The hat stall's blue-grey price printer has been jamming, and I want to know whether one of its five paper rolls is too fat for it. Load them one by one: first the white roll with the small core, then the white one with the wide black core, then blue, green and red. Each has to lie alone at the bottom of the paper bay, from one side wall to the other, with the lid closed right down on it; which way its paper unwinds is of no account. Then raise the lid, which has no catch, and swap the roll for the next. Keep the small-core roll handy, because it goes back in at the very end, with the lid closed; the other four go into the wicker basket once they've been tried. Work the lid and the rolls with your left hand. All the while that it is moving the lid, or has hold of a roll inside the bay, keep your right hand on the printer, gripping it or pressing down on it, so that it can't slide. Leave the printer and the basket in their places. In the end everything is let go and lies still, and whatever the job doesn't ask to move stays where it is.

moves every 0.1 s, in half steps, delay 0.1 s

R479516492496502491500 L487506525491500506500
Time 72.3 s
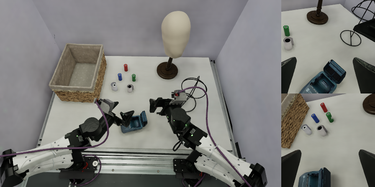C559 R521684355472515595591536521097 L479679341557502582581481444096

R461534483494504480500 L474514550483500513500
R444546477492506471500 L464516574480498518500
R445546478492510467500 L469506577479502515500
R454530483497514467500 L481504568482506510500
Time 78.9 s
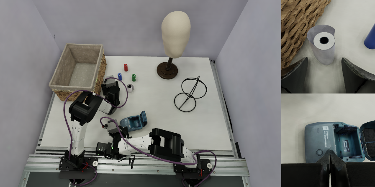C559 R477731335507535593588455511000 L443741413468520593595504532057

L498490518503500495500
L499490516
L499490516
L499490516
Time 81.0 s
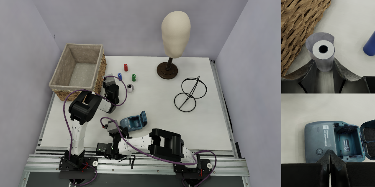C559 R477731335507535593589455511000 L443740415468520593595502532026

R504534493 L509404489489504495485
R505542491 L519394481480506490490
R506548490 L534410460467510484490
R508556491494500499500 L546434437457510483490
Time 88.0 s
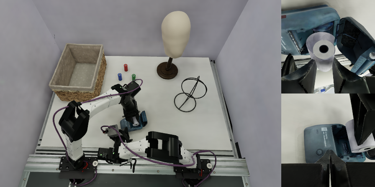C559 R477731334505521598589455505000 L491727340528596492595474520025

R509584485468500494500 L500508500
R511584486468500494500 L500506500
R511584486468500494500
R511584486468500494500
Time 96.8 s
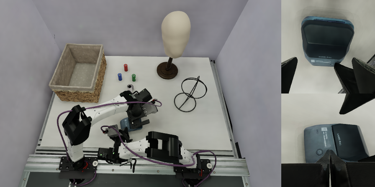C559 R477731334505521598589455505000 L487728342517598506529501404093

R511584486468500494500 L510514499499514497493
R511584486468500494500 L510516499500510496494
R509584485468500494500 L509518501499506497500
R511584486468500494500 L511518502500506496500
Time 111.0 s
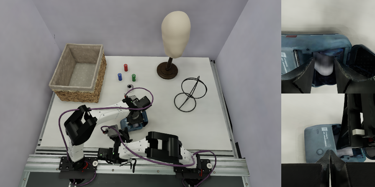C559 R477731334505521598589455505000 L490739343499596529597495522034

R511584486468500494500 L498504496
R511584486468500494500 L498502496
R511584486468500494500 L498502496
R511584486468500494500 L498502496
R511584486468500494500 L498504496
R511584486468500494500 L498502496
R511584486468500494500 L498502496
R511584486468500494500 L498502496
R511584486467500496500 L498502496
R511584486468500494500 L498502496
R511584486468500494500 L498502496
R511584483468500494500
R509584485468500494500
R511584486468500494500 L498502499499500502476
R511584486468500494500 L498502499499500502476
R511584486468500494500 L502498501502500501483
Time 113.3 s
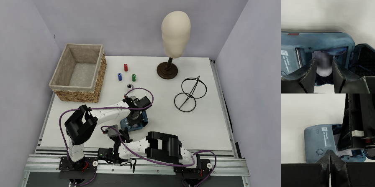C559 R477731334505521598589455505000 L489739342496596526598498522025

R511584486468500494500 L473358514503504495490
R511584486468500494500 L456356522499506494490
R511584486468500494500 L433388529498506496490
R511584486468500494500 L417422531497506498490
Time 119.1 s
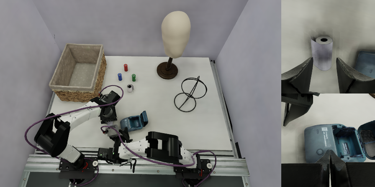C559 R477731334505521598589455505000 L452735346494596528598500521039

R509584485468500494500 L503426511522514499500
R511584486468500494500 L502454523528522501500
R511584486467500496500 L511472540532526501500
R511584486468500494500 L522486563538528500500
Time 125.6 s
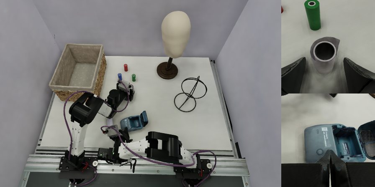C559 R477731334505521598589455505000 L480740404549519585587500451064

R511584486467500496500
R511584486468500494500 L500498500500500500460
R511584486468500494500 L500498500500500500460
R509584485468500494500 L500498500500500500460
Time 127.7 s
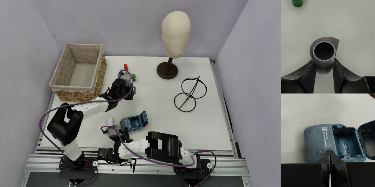C559 R477731334505521598589455505000 L485723386543557570590479462026

R509584485468500494500 L489496399438480502490
R511584486468500494500 L489494397437480503490
R511584486468500494500 L490490395437482503490
R511584486467500496500 L492484391436482501490
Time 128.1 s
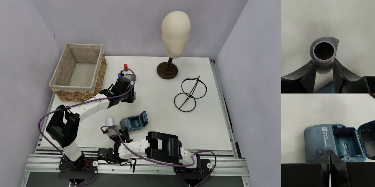C559 R477731334505521598589455505000 L485722374536576554593472477026

R511584486468500494500 L494482388436482501490
R511584486468500494500 L494484381435482502490
R509584485468500494500 L494484376434482504490
R511584486468500494500 L495486375433482506490
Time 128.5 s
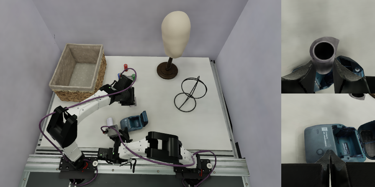C559 R477731334505521598589455505000 L487718362534587536594467490026

R511584486468500494500 L494490376432482507490
R511584486467500496500 L494498384429482508490
R511584486467500496500 L495506391428480510490
R509584485468500494500 L496524408433482510490
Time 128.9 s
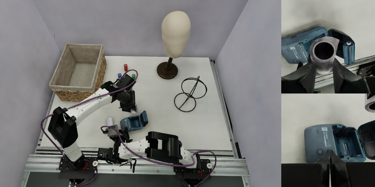C559 R477731334505521598589455505000 L488714351533593518594466503026

R511584483468500494500 L498536423439484512490
R511584483468500494500 L501544444455488508490
R511584486468500494500 L504544460468492506490
R511584486467500496500 L505538470479494504490
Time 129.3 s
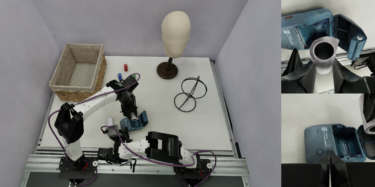C559 R477731334505521598589455505000 L489720344529596498595472515026

R511584486467500496500 L503536472483496504490
R511584486468500494500 L501538475486496503490
R511584486468500494500 L498542473485496505490
R511584486468500494500 L495542474485496505490
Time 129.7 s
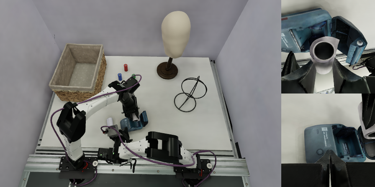C559 R477731334505521598589455505000 L491722344530595498594471516026

R511584486468500494500 L496540476485496505490
R511584486468500494500 L496540476485496505490
R511584486468500494500 L494536475487496506490
R511584486467500496500 L493530472487496506490
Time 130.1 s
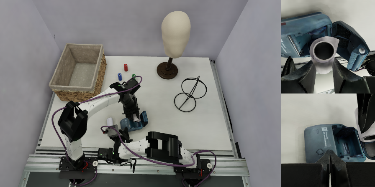C559 R477731334505521598589455505000 L492725344530595498594471516026

R511584486468500494500 L492524471487496506490
R511584486468500494500 L489522472487496506490
R509584485468500494500 L488522474486496508490
R511584486468500494500 L486522473486498508490
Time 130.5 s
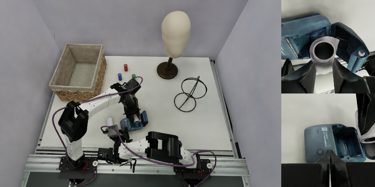C559 R477731334505521598589455505000 L492726344530595498594470517026

R511584486468500494500 L487518475487498506490
R511584486468500494500 L489512479490498505490
R511584486468500494500 L491506485491498504490
R511584486468500494500 L495500492
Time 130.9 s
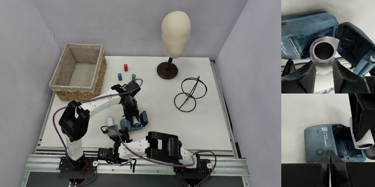C559 R477731334505521598589455505000 L491728342528596494594473519026

R511584486468500494500 L498500496
R511584486468500494500
R511584486468500494500
R511584486468500494500 L501498503
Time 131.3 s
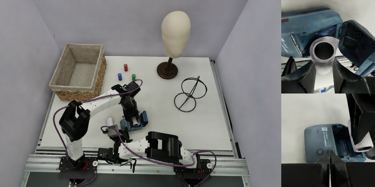C559 R477731334505521598589455505000 L490728340527596492595475520026

R511584486468500494500 L502498504
R511584486468500494500 L502498504
R511584486468500494500 L502498504
R511584486468500494500 L502498504
R509584485468500494500 L501498503
R511584486468500494500 L502498504
R511584486468500494500 L502498504
R511584486467500496500 L502498504
R511584486468500494500 L502496504
R509584485468500494500 L502496504
R511584483468500494500 L502496504
R511584486468500494500 L502496504
R511584486468500494500 L502496501
R511584486468500494500
R511584486468500494500
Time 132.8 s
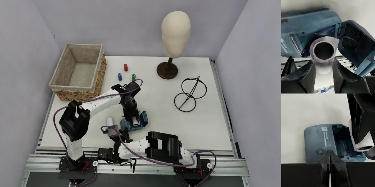C559 R477731334505521598589455505000 L491728341528596492595474520026

R511584486468500494500
R511584486468500494500 L498514499498500503490
R511584486468500494500 L497530498494500506490
R511584486468500494500 L495542497492500509490
R511584486468500494500 L495546497492500509490
R511584486468500494500 L498538496494500506490
R511584486468500494500 L500528500
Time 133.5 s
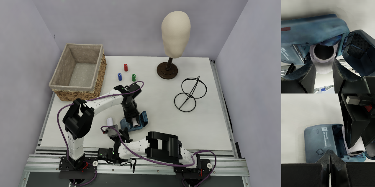C559 R477731334505521598589455505000 L490734340523596487596480521026

R511584486468500494500 L502526504
R511584486468500494500 L503528502
R511584486468500494500 L502530501
R511584486468500494500 L501532498
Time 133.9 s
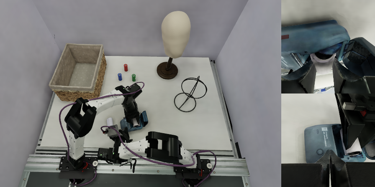C559 R477731334505521598589455505000 L491736341524596488596479521026

R511584486468500494500 L498528496
R511584486468500494500 L496526495
R511584486468500494500 L494522494
R511584486468500494500 L494520494
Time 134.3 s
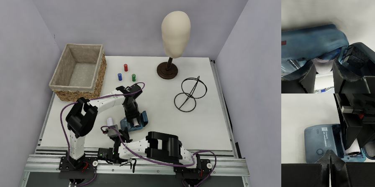C559 R477731334505521598589455505000 L492737341524596488595479521026

R511584486468500494500 L494520494
R511584486468500494500 L494520494
R511584486468500494500 L494518494
R511584486467500496500 L495512497
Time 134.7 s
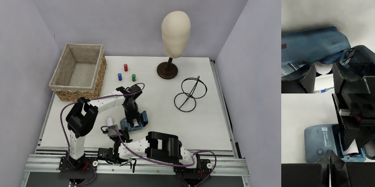C559 R477731334505521598589455505000 L491739341524596487595479521026

R511584486468500494500 L497504498
R511584486468500494500
R511584483468500494500
R511584486468500494500 L498500499501502503507
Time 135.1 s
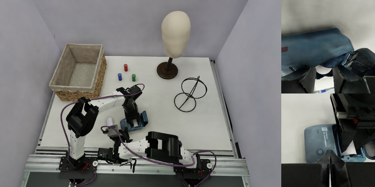C559 R477731334505521598589455505000 L491739340524596487595479521026

R511584486468500494500
R511584486468500494500 L498500499499502502514
R511584486468500494500 L498498499499500502508
R511584486468500494500 L497492501499500502506
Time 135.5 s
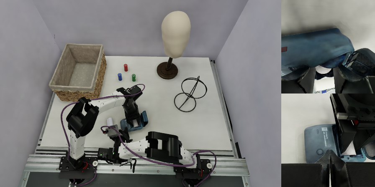C559 R477731334505521598589455505000 L491740340523596487596480521036

R511584486468500494500 L496486502
R511584486468500494500 L493454503
R511584486468500494500 L492422505503500499500
R511584486468500494500 L494394513517504499507
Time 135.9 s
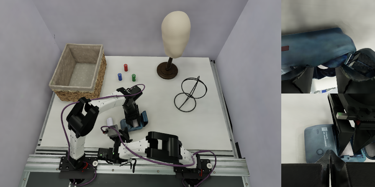C559 R477731334505521598589455505000 L490738340521597486596482521035

R511584486468500494500 L498374522532506498507
R511584486467500496500 L500362531545510500513
R511584486468500494500 L504358535554512500509
R511584486468500494500 L516376536553514502513
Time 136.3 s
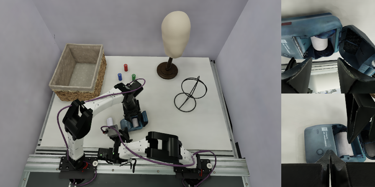C559 R477731334505521598589455505000 L491724343521598500597480516048

R511584483468500494500 L521398534549516504508
R511584486468500494500 L538428533539516505510
R511584486468500494500 L550448533534516507506
R511584486468500494500 L552484530525516509507
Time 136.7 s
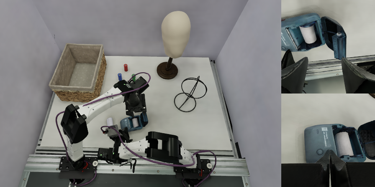C559 R477731334505521598589455505000 L498712347521596518598478504060

R511584486468500494500 L545518526518518513500
R511584486468500494500 L523550519511518516500
R511584486468500494500 L512558522509518515500
R511584486468500494500 L501552522512520512500
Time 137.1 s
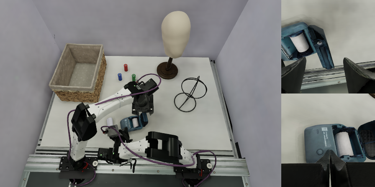C559 R477731334505521598589455505000 L503718348515597519599486496063

R511584486468500494500 L495548520512522507500
R511584486468500494500 L474524512513526506500
R511584486468500494500 L458498507512532503500
R511584486468500494500 L443470505515538498500
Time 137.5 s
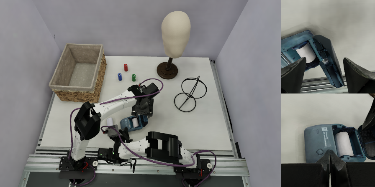C559 R477731334505521598589455505000 L501727348510598519599493487063

R511584486468500494500 L431440502517546492500
R511584486468500494500 L417442501516550493500
R511584486468500494500 L408460497511554502500
R511584486468500494500 L427492497507558507500
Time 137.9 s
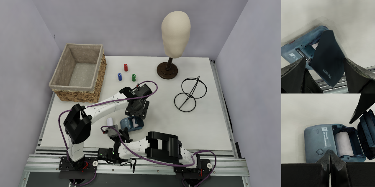C559 R477731334505521598589455505000 L488724346513597521594495466064

R511584486468500494500 L448510496505560508500
R511584486467500496500 L471516501507562504500
R511584486468500494500 L485512505507562500500
R509584485468500494500 L506496509508562495508
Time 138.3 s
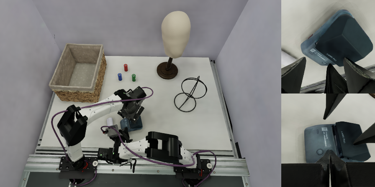C559 R477731334505521598589455505000 L480730344509598516582502442064

R511584483468500494500 L522484506507562493508
R511584486468500494500 L537472501505562491516
R511584486468500494500 L547466496503564492511
R511584486468500494500 L556460492500564493517
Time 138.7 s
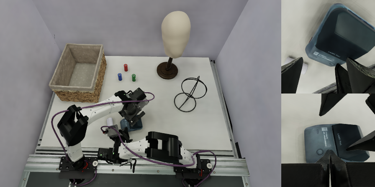C559 R477731334505521598589455505000 L481729343513598514564503423081

R511584486468500494500 L554462489497564493511
R511584486468500494500 L538476488497562498510
R511584486468500494500 L523486489496562500500
R511584486468500494500 L514500492497552498500
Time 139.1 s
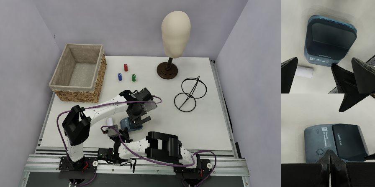C559 R477731334505521598589455505000 L487727342516598509540502408093

R511584486468500494500 L511508497498542496500
R511584486468500494500 L509506501499530494500
R511584486468500494500 L509510501499520494493
R511584486468500494500 L507516500497514493493
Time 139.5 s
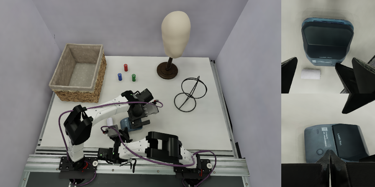C559 R477731334505521598589455505000 L487728342516599506526502403092

R511584486468500494500 L507520500497510493494
R511584486468500494500 L507522500497506493500
R511584486468500494500 L511520502497506493500
R511584486468500494500 L511514502498504492500
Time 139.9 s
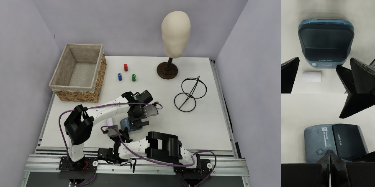C559 R477731334505521598589455505000 L487730342515599505523501403086

R511584486468500494500 L512508503498504492500
R511584486468500494500 L511504502500504493500
R511584486468500494500 L511500502500504493500
R511584486468500494500 L511498502500504493500
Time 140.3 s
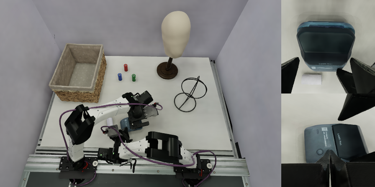C559 R477731334505521598589455505000 L487732342516599505522501403086

R511584486468500494500 L509498501499504494500
R511584486468500494500 L507498500499504494500
R511584486468500494500 L506498499
R511584486468500494500
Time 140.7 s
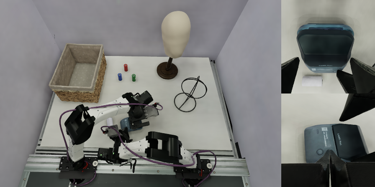C559 R477731334505521598589455505000 L488732342518598504521501402086

R511584486468500494500
R511584486468500494500 L499496502
R511584486468500494500 L499496502
R511584486468500494500 L499496502
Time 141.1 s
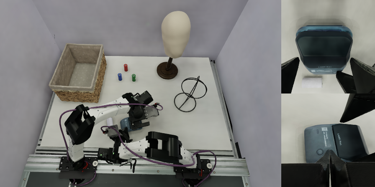C559 R477731334505521598589455505000 L488732341518598504520500402086

R511584486468500494500 L499496502
R511584486468500494500 L499496502
R511584486468500494500 L499496502
R511584486468500494500 L499496502
R511584486468500494500 L499496502
R511584486468500494500
R511584486468500494500
R511584486468500494500
R511584486468500494500
R511584486468500494500
R511584486468500494500
R511584486468500494500
R509584485468500494500
R511584486468500494500
R511584486468500494500
R511584486468500494500 L500496500500498500481
R511584486467500496500 L500496500500498500481
R511584486468500494500 L500496500500500500479
R511584486468500494500 L499500502500500500490
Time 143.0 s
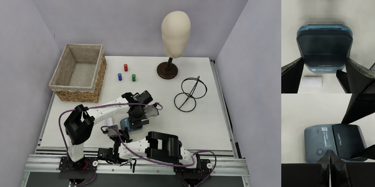C559 R477731334505521598589455505000 L488732342519598504520500402066

R511584483468500494500 L499502502500500500494
R511584486468500494500 L500502504
R511584486467500496500 L498502503
R511584486468500494500 L500502504
R511584486468500494500 L504490505502500497500
R511584486468500494500 L507476507501500494500
R511584486468500494500 L514466508504500490500
R511584486468500494500 L520454510504500486500
R511584486468500494500 L530448512506500483500
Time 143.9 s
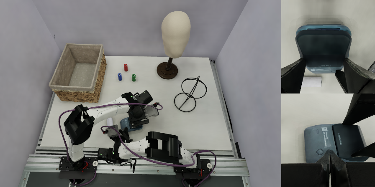C559 R477731334505520598589455504000 L489731341520598503520499402063

R511584486468500494500 L538442514506500478500
R511584486468500494500 L544442516508500476500
R511584486468500494500 L549448516508500476500
R511584486468500494500 L551452517508500476500
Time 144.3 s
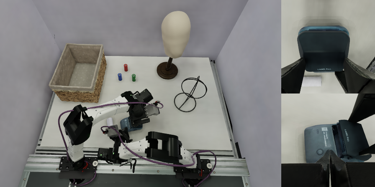C559 R477731334505520598589455504000 L491728342523597503521498402063

R511584486467500496500 L546458517508500479500
R511584486467500496500 L548462518508500479500
R511584486468500494500 L551466517508500479500
R511584483467500496500 L555468518509500477500
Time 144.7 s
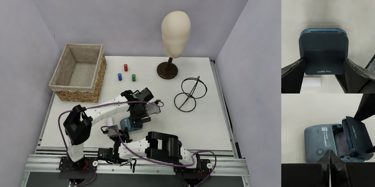C559 R477731334505520598589455504000 L492727342525597503521498402063

R511584483468500494500 L557470519509502477500
R511584486467500496500 L557472519509502477500
R511584486468500494500 L555472518511502479500
R511584486467500496500 L552474518510502480500
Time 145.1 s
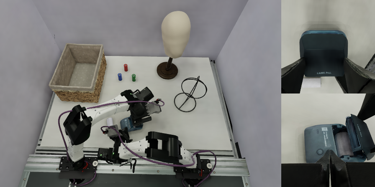C559 R477731334505520598589455504000 L493726342527596503522497402063

R511584486467500496500 L551476517510502480500
R511584486468500494500 L549476519510502480500
R511584486468500494500 L549476516510502480500
R511584483468500494500 L545478518509502482500
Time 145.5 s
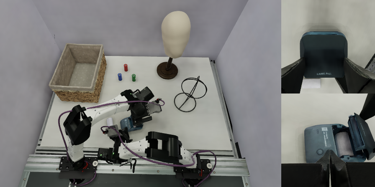C559 R477731334505520598589455504000 L495725342529596504522497403063

R511584486467500496500 L536482518509502485500
R511584486467500496500 L524490515508502491500
R511584486468500494500 L511496509505502496500
R511584486468500494500 L501500506
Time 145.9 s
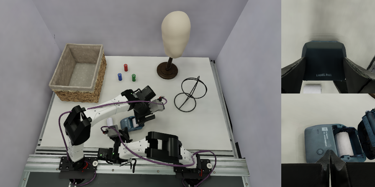C559 R477731334505520598589455504000 L500723343535594506522498402063

R509584485467500496500 L499502506
R511584486467500496500 L499502506
R511584486467500496500 L499502506
R511584486467500496500 L498502503
R509584485467500496500 L498502503
R511584483467500496500 L498502503
R511584483467500496500 L498502503
R511584486467500496500 L498502503
R511584486468500494500 L498502503
R511584486468500494500 L498502503
R509584485467500496500 L498502503
R511584486467500496500 L498502503
R511584486467500496500 L496502502502500501512
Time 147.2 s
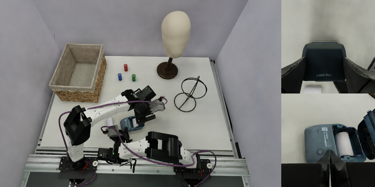C559 R477731334505520598589455504000 L500723344536593506521499402063

R511584486468500494500 L496500502502500501512
R511584486468500494500 L494502501499498502525
R509584485467500496500 L487506490494496506516
R511584486467500496500 L472468485486484508510
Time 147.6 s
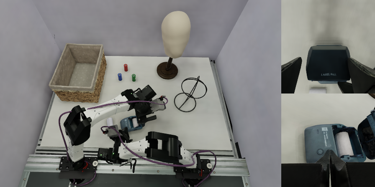C559 R477731334505520598589455504000 L502721347538592511519504402089

R511584486465500495500 L457434474478474512500
R511584486466500493500 L445432471475460513493
R511584483467500496500 L437454466472450515493
R511584483467500496500 L425498454466442521487
